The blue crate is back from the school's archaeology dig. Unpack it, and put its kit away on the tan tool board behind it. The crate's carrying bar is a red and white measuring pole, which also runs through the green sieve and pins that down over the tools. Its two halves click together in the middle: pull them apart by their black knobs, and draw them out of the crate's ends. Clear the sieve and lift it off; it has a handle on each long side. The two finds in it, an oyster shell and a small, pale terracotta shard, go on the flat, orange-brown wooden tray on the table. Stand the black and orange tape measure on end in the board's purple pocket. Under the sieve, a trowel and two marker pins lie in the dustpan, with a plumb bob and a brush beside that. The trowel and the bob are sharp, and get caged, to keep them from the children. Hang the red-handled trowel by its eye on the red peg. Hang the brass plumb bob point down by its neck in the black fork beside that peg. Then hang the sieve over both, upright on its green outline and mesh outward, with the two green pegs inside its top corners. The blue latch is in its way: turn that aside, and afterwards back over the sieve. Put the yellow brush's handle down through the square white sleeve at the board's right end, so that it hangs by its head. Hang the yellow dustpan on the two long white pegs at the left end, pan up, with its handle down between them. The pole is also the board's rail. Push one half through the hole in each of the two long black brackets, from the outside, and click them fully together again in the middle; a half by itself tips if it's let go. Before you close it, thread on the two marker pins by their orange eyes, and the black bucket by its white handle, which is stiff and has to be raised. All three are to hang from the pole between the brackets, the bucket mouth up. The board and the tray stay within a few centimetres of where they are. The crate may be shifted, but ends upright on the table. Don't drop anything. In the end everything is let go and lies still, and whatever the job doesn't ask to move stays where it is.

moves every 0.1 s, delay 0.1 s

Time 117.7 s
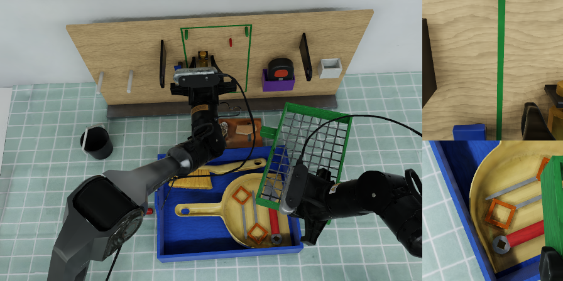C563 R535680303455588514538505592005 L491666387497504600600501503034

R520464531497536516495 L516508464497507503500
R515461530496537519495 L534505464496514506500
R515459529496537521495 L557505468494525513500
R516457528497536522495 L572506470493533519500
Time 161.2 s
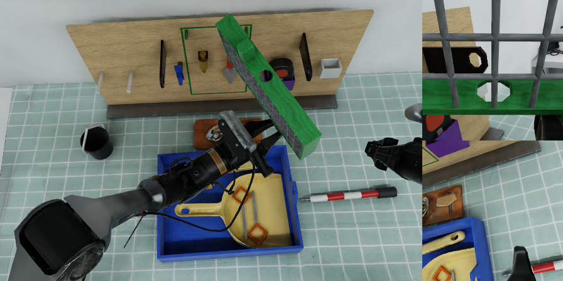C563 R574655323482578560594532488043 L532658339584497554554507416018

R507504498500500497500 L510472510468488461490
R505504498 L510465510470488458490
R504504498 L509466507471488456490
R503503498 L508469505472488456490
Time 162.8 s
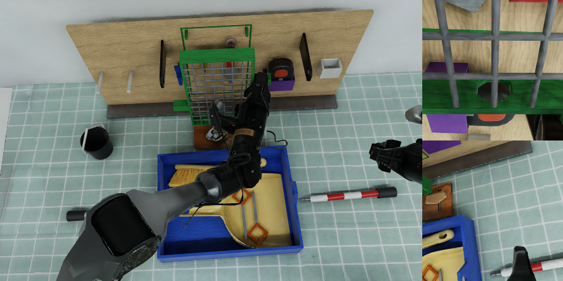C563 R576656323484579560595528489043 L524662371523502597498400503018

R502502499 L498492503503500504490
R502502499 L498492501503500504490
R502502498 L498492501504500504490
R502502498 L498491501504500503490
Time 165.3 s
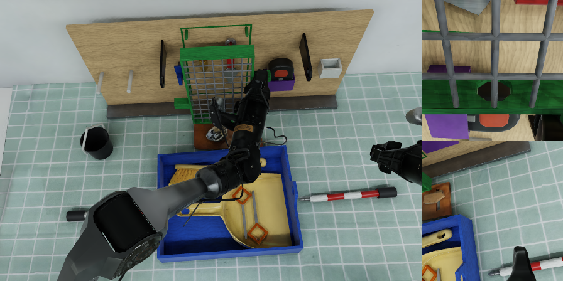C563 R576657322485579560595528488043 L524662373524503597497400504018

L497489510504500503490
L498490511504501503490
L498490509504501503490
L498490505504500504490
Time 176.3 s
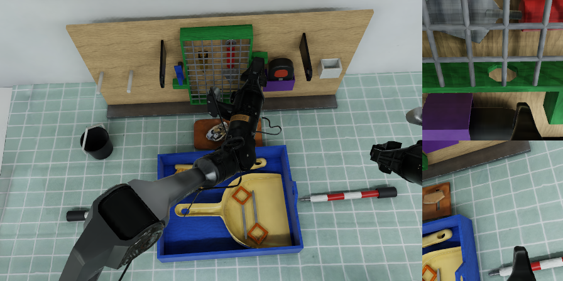C563 R576657322485579560595528488043 L522663378524501597504400500045

L463506487506492536483
L453510494506491544490
L449511495506490548500
L445511495505490549500
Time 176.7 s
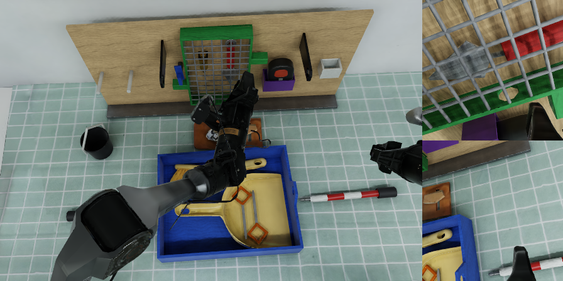C563 R576657322485579560595528488043 L513665372519503598542410495028

L445510493504491550500
L445510491502491550500
L445510490501491550500
L445510487500492550500
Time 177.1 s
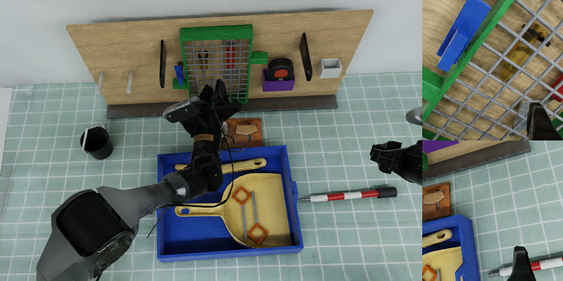C563 R576657322485579560595528488043 L496669371509506599585447496028

L444511485499492551500
L458507495499494537500
L472503506499496524500
L485501508499497510500
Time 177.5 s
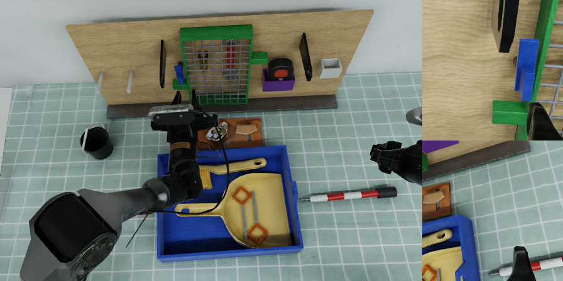C563 R576657322485579560595528488043 L480672368499509600600495501028

L492501504499499504500
L498501501
hold
hold
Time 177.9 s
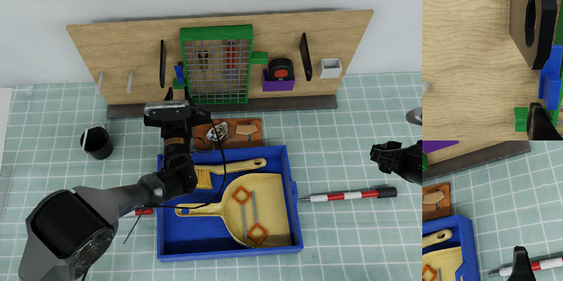C563 R576657322485579560595528488043 L477671370497509600600501503028

hold
hold
L501500506
L500499513
L501499519
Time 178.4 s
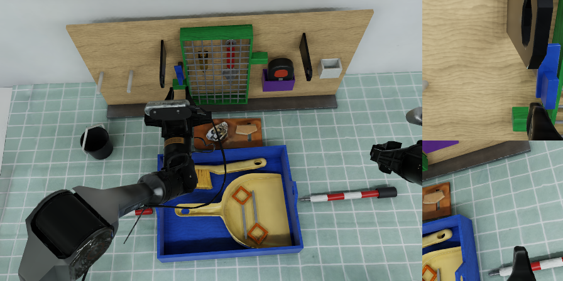C563 R576657322485579560595528488043 L477671371497509600600501503028

L500502522
L500505515
L501506508
L500505503500500501482
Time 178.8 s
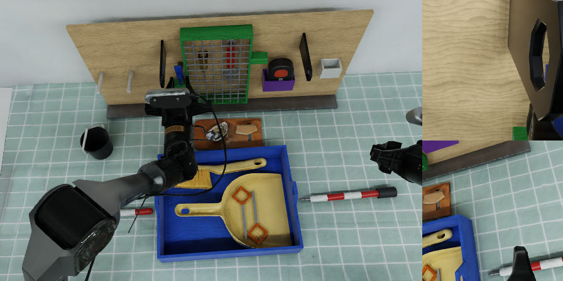C563 R576657322485579560595528488043 L477670376497509600600500503028

L500504501500500500482
L500504501500500500490
L500504500
L500504500
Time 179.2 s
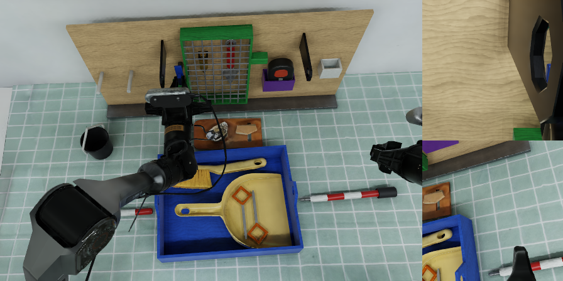C563 R576657322485579560595528488043 L477671377498509600600501502009

L500504500
L500504500
L500503501501499516500
L500503501503499532500
L499501501505499545500
L498501500505500549500
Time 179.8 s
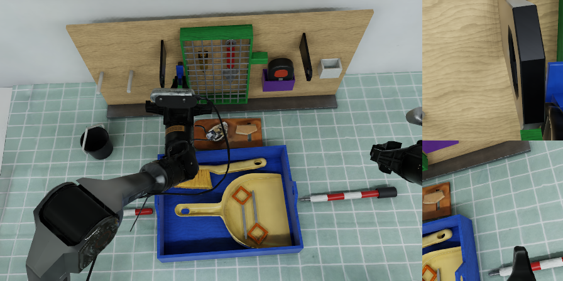C563 R576657322485579560595528488043 L477671377497506600598520502009

L499500500505501550500
L499501500504501551500
L499501499504502551500
L500501499503503551500
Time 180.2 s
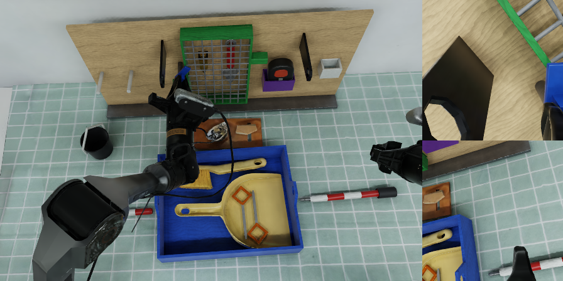C563 R576657322485579560595528488043 L477671377498500600573568501009

L500501499502503551500
L500501499502504551500
L500501499501504551500
L499501498500504550500
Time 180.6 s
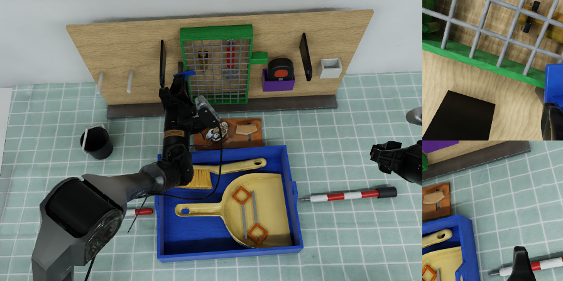C563 R576657322485579560595528488043 L477671377503498600532595501009

L499501498499503534500
L499500498499502518500
L499500498499501506500
L499500498
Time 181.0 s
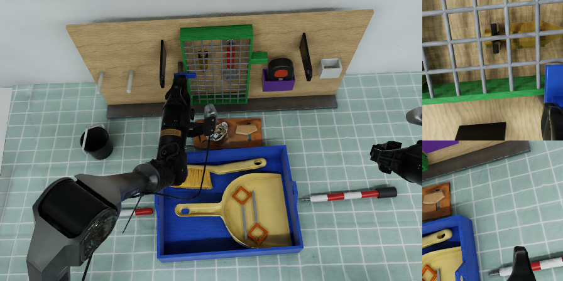C563 R576657322485579560595528488043 L478671378509500600489599501009

L499500498
L499500498
L498500498
L498500499
hold
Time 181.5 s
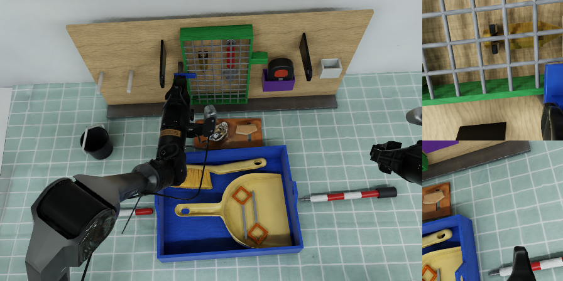C563 R576657322485579560595528488043 L477671377509501600488599500009

hold
hold
L499500500500499500517
L499500500500499500517
L499499500500500500509
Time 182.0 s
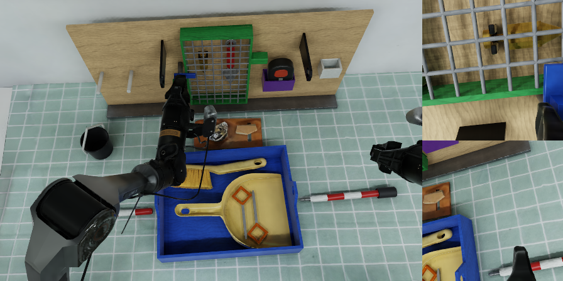C563 R576657322485579560595528488043 L477671377510501600488599500020

L499499500
hold
hold
L500498482500499497500
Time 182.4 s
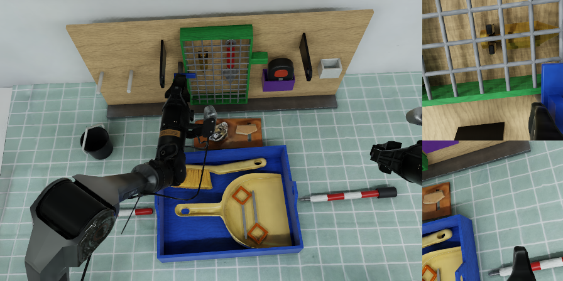C563 R576657322485579560595528488043 L477671377510502600487599499025

L501498464500500496500
L502487459499500483500
L504476462498500470500
L503468468496500458500
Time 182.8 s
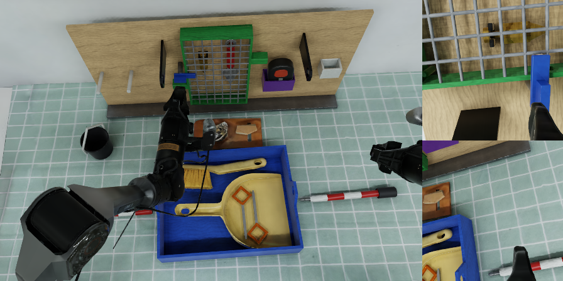C563 R576657322485579560595528488043 L478670367511503599495600497025

L502467470494501452500
R489503510497490494491 L501471470492502450500
R477507519494479489491 L502474470491503449500
R467510525493470485495 L502477469490503449500
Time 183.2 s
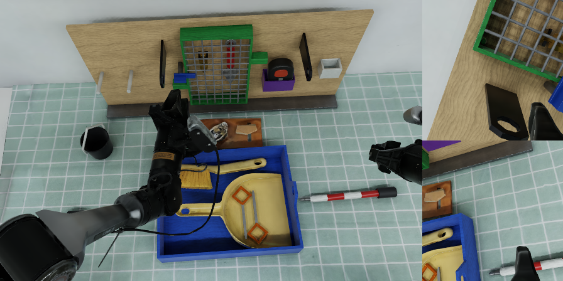C563 R574657324484580558597525493037 L479658357513502599543590493025

R463513527492467483500 L501479469489503449500
R458516524492466483500 L500481468488504449500
R456517523492466482500 L500482468487504449500
R453520520493466482500 L500484468486504449500
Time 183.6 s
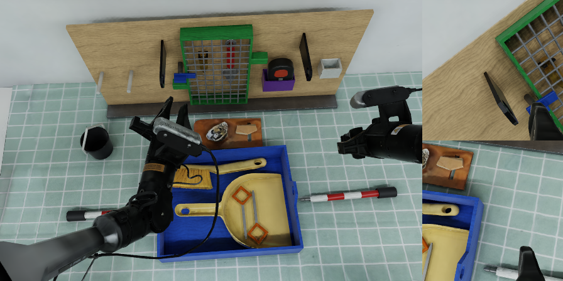C563 R562661333480587545596509527035 L479650347517504598584552483025

R450521518494466482500 L499486468485504449500
R446523515495466482500 L498488467484504449500
R444524513496466482500 L498489467483505450500
R441526508497465482500 L498491467482505450500
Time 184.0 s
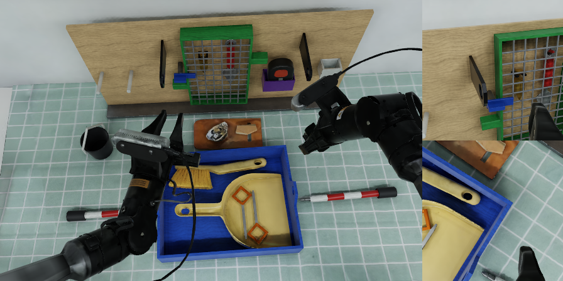C563 R545668339482593533579494561035 L479644336524506597597497476025

R439527505497465482500 L498493467481505450500
R436529500498465481500 L498495467480506451500
R435530497499465481500 L498496467479506451500
R434531491500465481500 L498497467478506452500
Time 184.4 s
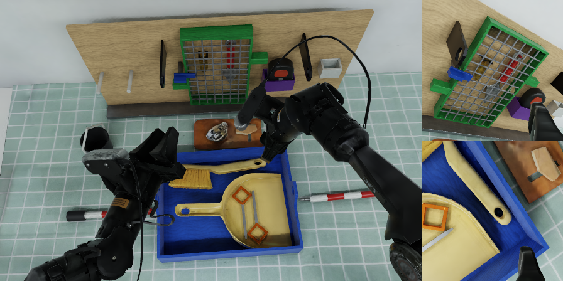C563 R524677341488596525546483587035 L478640325533508594578442477025

R434532486501466482500 L498498467477507452500
R441532483502469484500 L498499468476507454500
R448533483502473485500 L498500469475508456500
R468531490501483490500 L500501476480506467500
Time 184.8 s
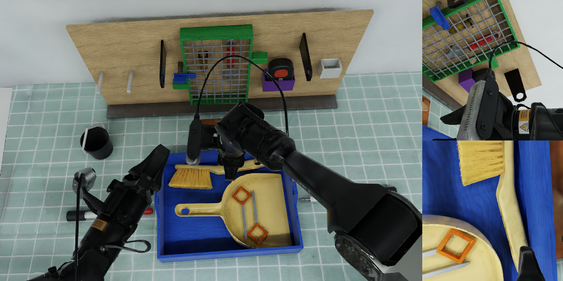C563 R502688336496597523507477597035 L476637315544509589535407492025

R486530498501492494500 L501502483485505477500
R497519502500498497500 L502503491491503488500
R499510503 L503503495495502494500
R500505501 L503503498498501498500
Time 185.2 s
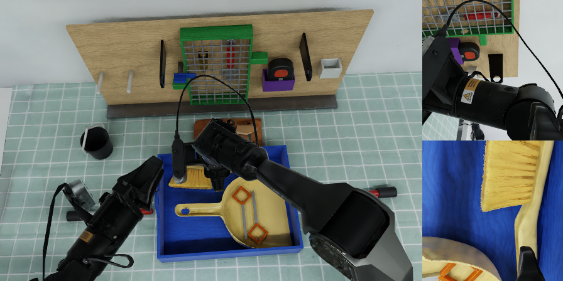C563 R497696335500597524495476597035 L475636310550509586510401505025

R500503501 L503503498
R500503500 L503502499
R500503500 L502501499
R500502501
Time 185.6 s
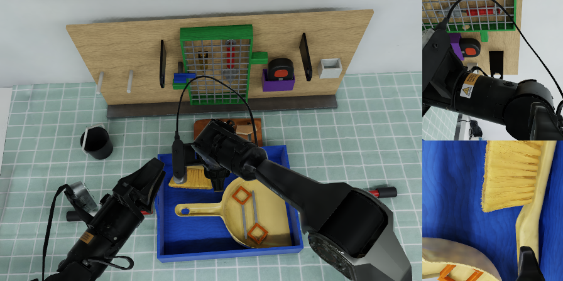C563 R497696335500597524494477597035 L476637309551510586509401506025

hold
hold
hold
hold
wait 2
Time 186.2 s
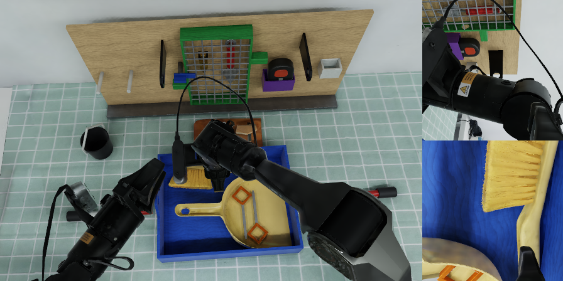C563 R497697335501597523494477597035 L476637309551509586509401506025

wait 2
R499506501
R500513502
R500512502
R501509500
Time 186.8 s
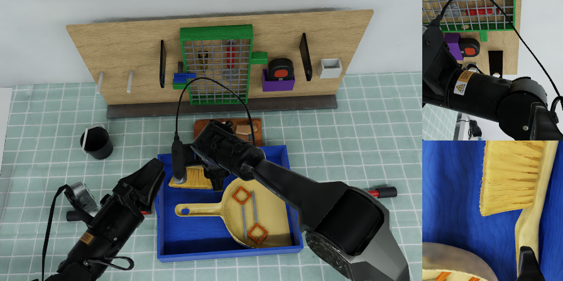C563 R496698335500597524494476597035 L476637309551509586509401506025

R502506499
R503504499
R503504498
R503503498
R503503498
R503503499
R503503498
R503503498
R503503499
R503503498
R503503498
R503503498
R503503498
R503503499
R503503499
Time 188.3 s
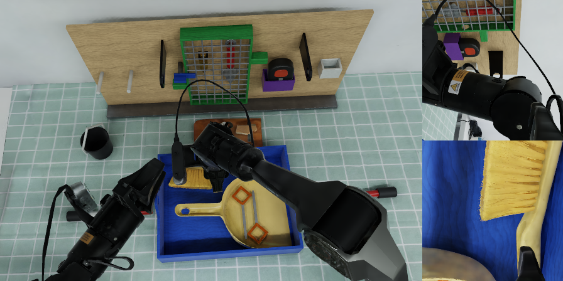C563 R496700335501597524494476597035 L476637309551509586509401506025

R502501500
hold
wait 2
R501507501
R501512501
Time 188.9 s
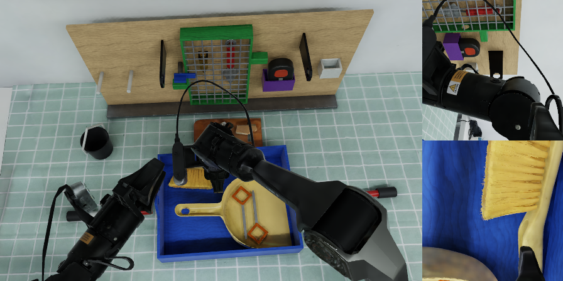C563 R497700335501597524494476597035 L476637309551509586509401506025

R500517502
R500519502500501500500
R500520502
R500519502
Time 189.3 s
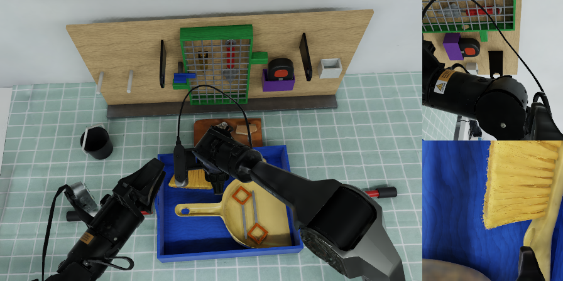C563 R497705336501597524494476597035 L476637309551509586509401506025

R500519503
R500519503
R500513502
R500507501
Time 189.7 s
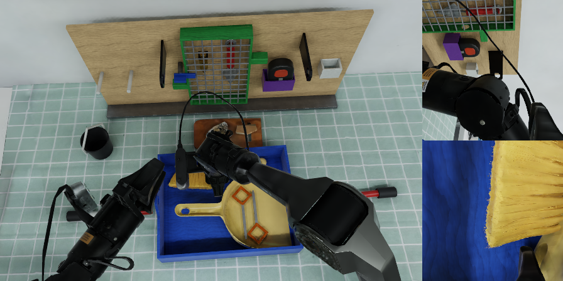C563 R497711336501597524495476597035 L476637309551509586509401506025

R500502500
hold
hold
R500501500500500500465
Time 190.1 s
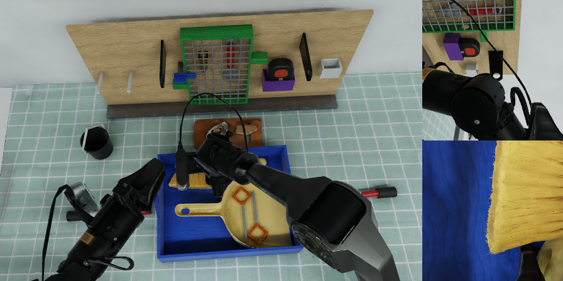C563 R497712337501597524495476597035 L476637309551509586509401506025

R501501500500500500465
R500501500500500500478
R500500500500500500478
R501501500500500500478
R501487498
R501473496
R502457493
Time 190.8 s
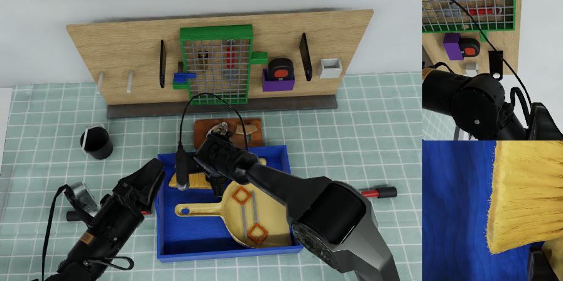C563 R497711337501597524495476597023 L476637309551509586509401506025

R502443491
R508436498501506504490
R515435504502512508490
R530436513504522514490
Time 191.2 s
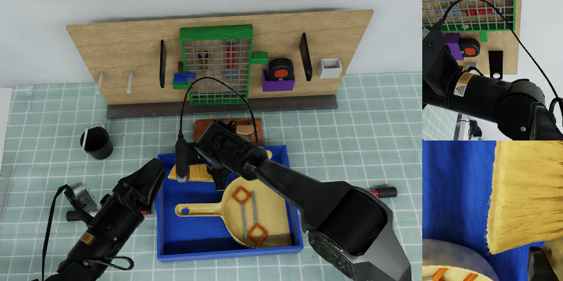C563 R499696336501597525498475597023 L476637309551509586509401506025

R544438522505531518490
R552438523508535521490
R554439520510535522490
R553439516513533523490
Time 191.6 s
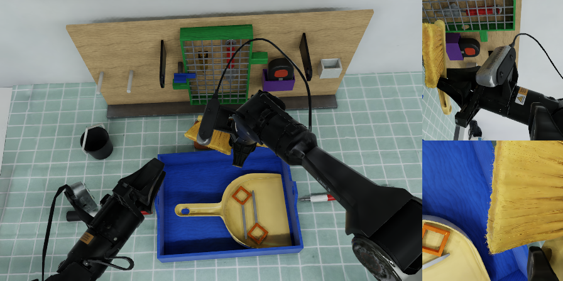C563 R514676343494594533534471589023 L476637309551509586509401506025

R551438515516532524490
R552438517520532526490
R552438519524532527490
R551440526527530528490
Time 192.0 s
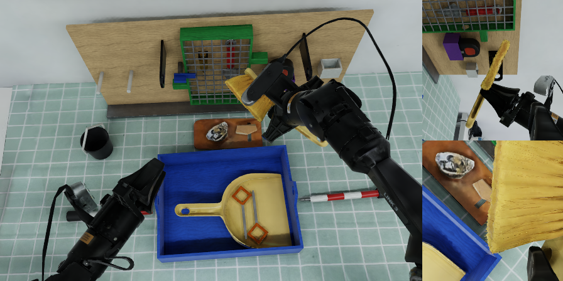C563 R532657349488584553571470563023 L476637309551509586509401506025

R550441532530528527490
R548444541533524527490
R545446546535520526490
R538455553536514525490
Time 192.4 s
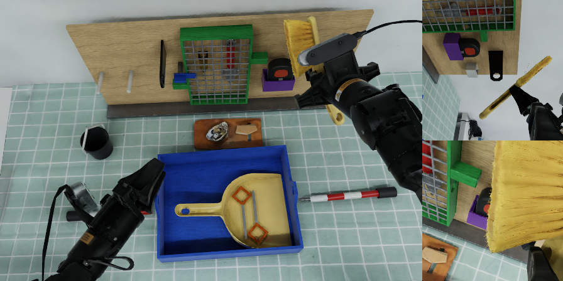C563 R549641361489559580594481528022 L476637309551509586509401506025

R532463558535510523490
R527477559533504522490
R526487557531501521490
R517499539523498517490
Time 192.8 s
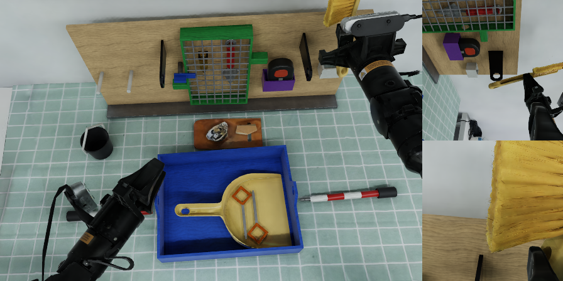C563 R562632380490523597599499511022 L476637309551509586509401506025

R509507523516497510490
R503503509510498505490
R501497503506499502490
R501493501504500501490
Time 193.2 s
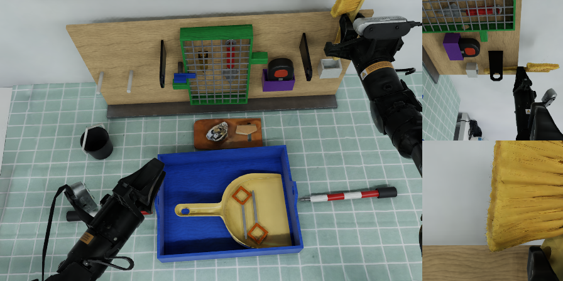C563 R565637388486508599599508513022 L476637309551509586509401506025

R501492501503500501490
R501492500
R501493500
R500493500
R500493500
R500493500
R500493500
R500493500
R500493500
R500494500
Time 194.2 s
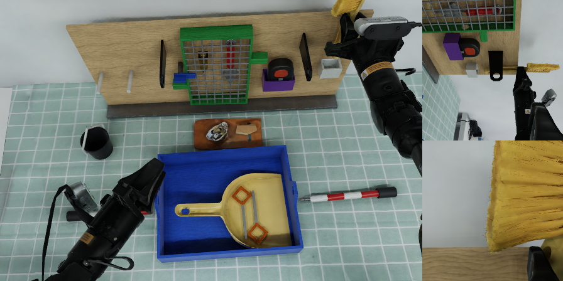C563 R565636388486506599599509513022 L476637309551509586509401506025

R500495500
R500496501
R500496501
R500496500
R500496500
R500496500
R500496501
R500497501
R500497500
R500497500
R500497500
R500497500
R500499500
R500503499501501501490
R501506499
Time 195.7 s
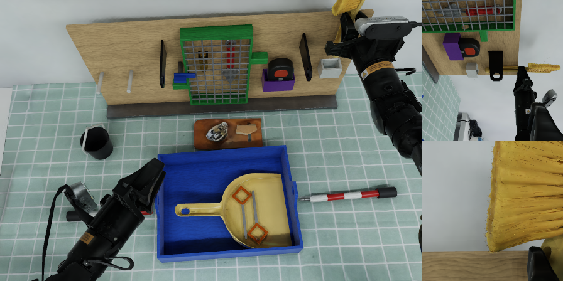C563 R565635389486505599599509513022 L476637309551509586509401506025

R500510498500501501490
R499510498
R498508499
R497506500
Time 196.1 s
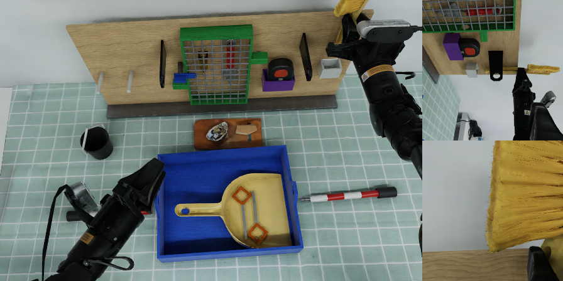C563 R566636388487503599599511512022 L476637309551509586509401506025

R497505500
R497505500
R497506500
R497506500
R497505500
R497506500
R497506500
R497506500
R497506500
R497506500
R497505500
R498503500
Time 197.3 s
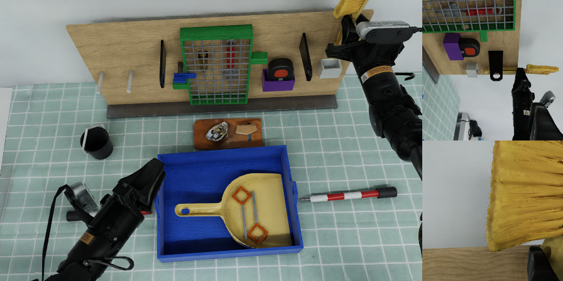C563 R566637388487504599599511512022 L476637309551509586509401506025

hold
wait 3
R500504501
R500507501499501500490
R500506500
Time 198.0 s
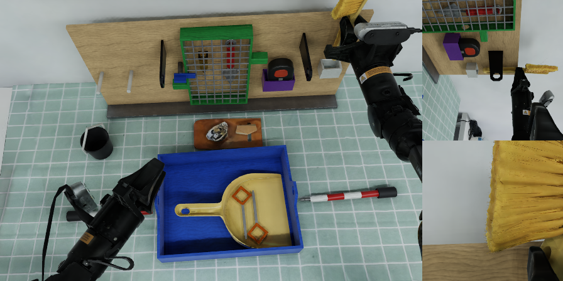C563 R565638388487504599599510512022 L476637309551509586509401506025

R500503500
hold
hold
hold
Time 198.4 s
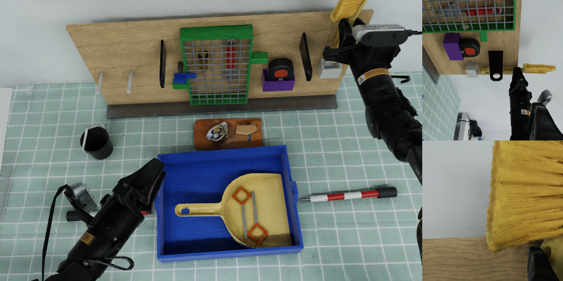C563 R565639388488505599599511512022 L476637309551509586509401506025

hold
R500503500
R500506500500499500490
R500509500
R500512500500498501490
R501513500
R501513500
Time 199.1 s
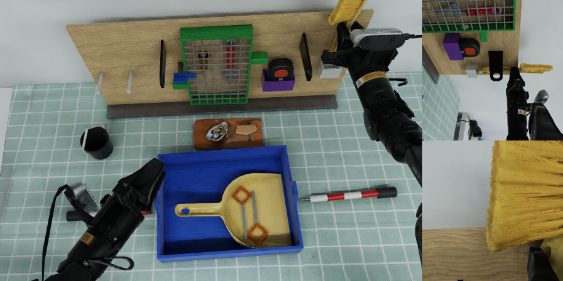C563 R565642388487505599599511513022 L476637309551509586509401506025

R502514500
R503515500
R503519501
R504524501
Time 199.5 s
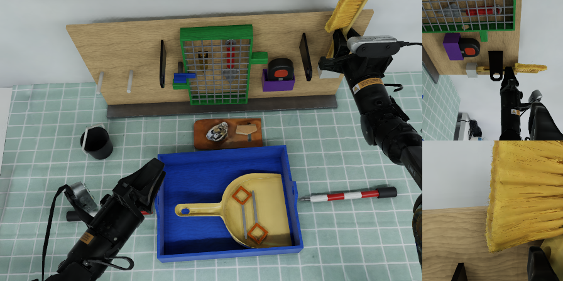C563 R564647388485505599598512514022 L476637309551509586509401506025

R504528501
R504530500501501500490
R504529500503501500490
R504528499504501500490
